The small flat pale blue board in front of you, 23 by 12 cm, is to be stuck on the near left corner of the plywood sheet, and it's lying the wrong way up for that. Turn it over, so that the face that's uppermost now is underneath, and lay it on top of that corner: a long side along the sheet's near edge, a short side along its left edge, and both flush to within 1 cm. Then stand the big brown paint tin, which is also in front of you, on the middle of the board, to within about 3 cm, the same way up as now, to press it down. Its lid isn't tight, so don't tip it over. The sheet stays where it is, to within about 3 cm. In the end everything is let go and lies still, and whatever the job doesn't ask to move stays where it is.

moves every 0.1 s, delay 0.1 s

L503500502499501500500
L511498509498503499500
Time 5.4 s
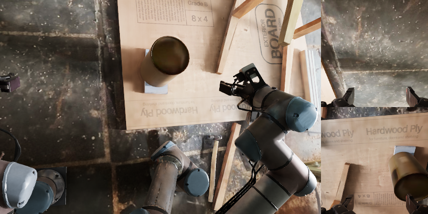C572 R614672304500588548400502497088 L430673297499588548400501496087

L523497519495507498500
L540495531492511496500
L557495544489515495500
L574496556486519493500
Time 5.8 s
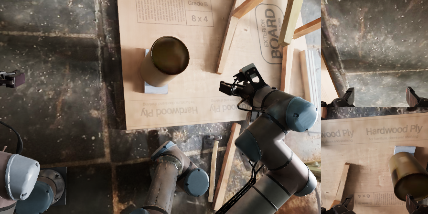C572 R614672304500588548400502497088 L435673301502589545400502500087

L590500566483523491500
L605505574480526489500
L585506559484520491500
L595513563483521490500
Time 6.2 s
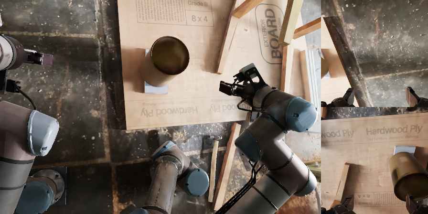C572 R614672304500588548400502497088 L451672313513593533401509515087

L605520566482522489500
L585518552486518491500
L598527557484520489500
L609536559482521488500
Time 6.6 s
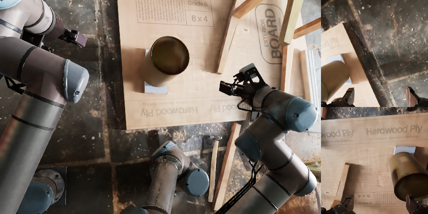C572 R614672304500588548400502497088 L477676330527595514408522531087

L588531547486517490500
L600540549484518488500
L606549549483518487500
L586541538486514489500
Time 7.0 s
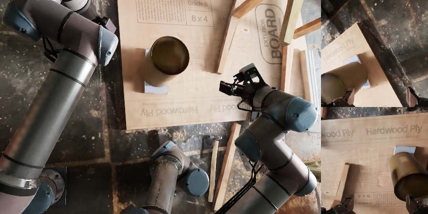C572 R614672304500588548400502497088 L500684343537593497416535541087

L593550538485515488500
L594556535485515488500
L598563533484515487500
L596565529485514487500
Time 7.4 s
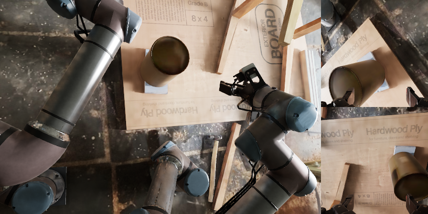C572 R614672304500588548400502497088 L522696352544587480426548546087

L586562523486512488500
L571554517489510490500
L552541511492507493500
L534527507495504495500
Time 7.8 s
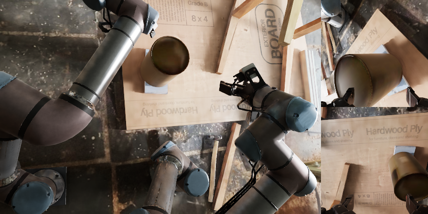C572 R614672304500588548400502497088 L543710358549580465436561547087

L520516504497502497500
L510508502
L505504501
L503502500
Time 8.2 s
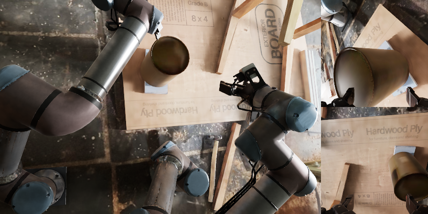C572 R614672304500588548400502497088 L549715360551577461439564547087

L502501500
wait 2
R499505504500501503500
R494520514499504511500
R487542528498509523500
R479564542496515536500
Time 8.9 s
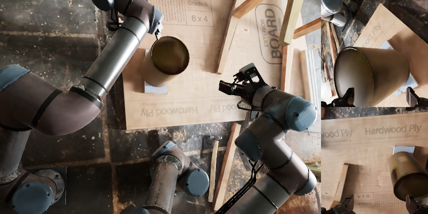C572 R613673305498588548400499498088 L550715360551576461439564547087

R468583550494520548500
R460593553490525557500
R453595549487527561500
R451589542484527559500
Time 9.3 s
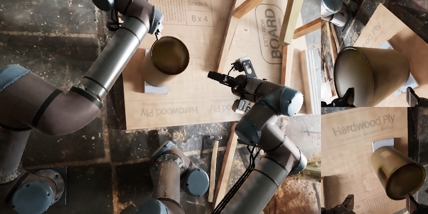C572 R607691316474585546408464514088 L550716360551576461439564547087

R455575532484524553500
R464556522486519541500
R475536513490513527500
R485521507494507516500
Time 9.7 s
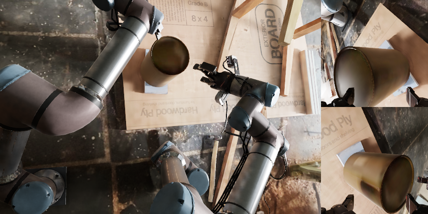C572 R596710325447572545437431536088 L550716360551576461439564547087

R492511503497504508500
R496505502498502504500
R498502501
hold
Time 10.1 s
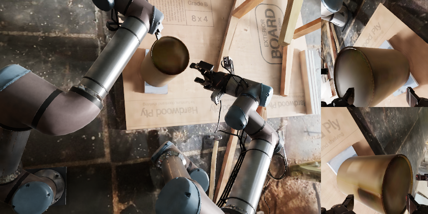C572 R594714326442569545446427542088 L550716360551576461439564547087

hold
hold
hold
R496503503 L504503497
R492507506 L508506494
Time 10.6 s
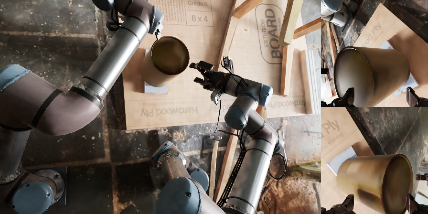C572 R594714326442568544446427542088 L550716360551576461439564547087

R488510510 L512510491
R488510509 L512509491
R487511510 L513509490
R487511510 L513509489
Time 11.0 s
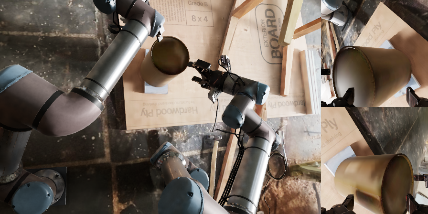C572 R592716328442568544446427542088 L552717358551576461439564547087

R487511510 L514509489
R487511510 L514509489
R490509508 L511507492
R490508507 L510506492
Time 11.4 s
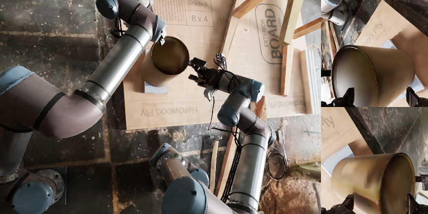C572 R588718331442568544446427542088 L555720356551577461439564547087

R491508507 L509506493
R491507506 L509506493
R491507506 L509506493
R492507506 L508505493
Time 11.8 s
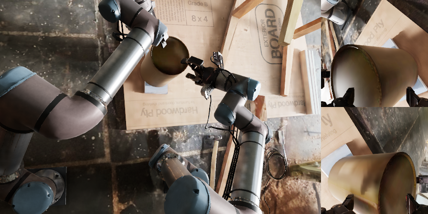C572 R586720332442568544446427542088 L557722354551577461439564547087

R493507505 L508505494
R493506505 L507504494
R495505504 L506503495
R495504503 L505502496
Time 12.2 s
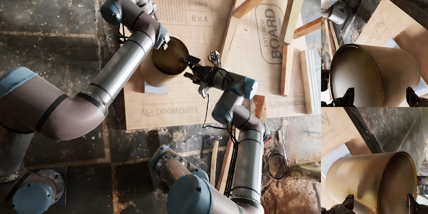C572 R584722334442568544446427542088 L559723353551577461439564547087

R496504503 L505502496
R496504503 L505501496
R496503503 L505501496
R496503503 L505501496
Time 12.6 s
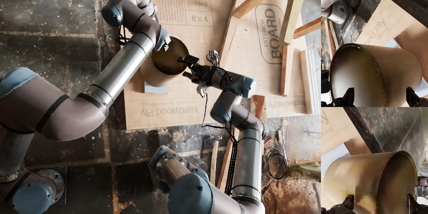C572 R583722335442568545446427542088 L560724352551577461439564547087

R496503503 L504501496
R496503502 L504501496
R497503502 L503500497
R498502501 L503500497
